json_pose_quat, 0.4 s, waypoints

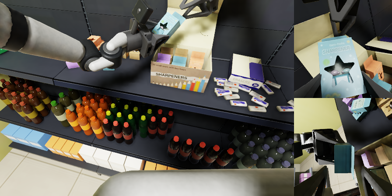R 575 -68 244, -9 84 -54, 60 -39 -70, 50. L 544 5 191, 53 -85 0, -79 -49 -36, 50. Base. Camera 67 58 386, 69 -1 -73, -1 -100 0
{"right": {"position": [0.575, -0.068, 0.244], "rotation": [0.466, -0.825, -0.298, -0.112], "gripper": 0.050}, "left": {"position": [0.544, 0.005, 0.191], "rotation": [0.222, 0.543, -0.451, 0.672], "gripper": 0.050}, "base": [0.000, 0.000, 0.000]}

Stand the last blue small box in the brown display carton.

{"right": {"position": [0.569, -0.029, 0.224], "rotation": [0.468, -0.823, -0.301, -0.111], "gripper": 0.051}, "left": {"rotation": [0.222, 0.544, -0.451, 0.672], "gripper": 0.047}}
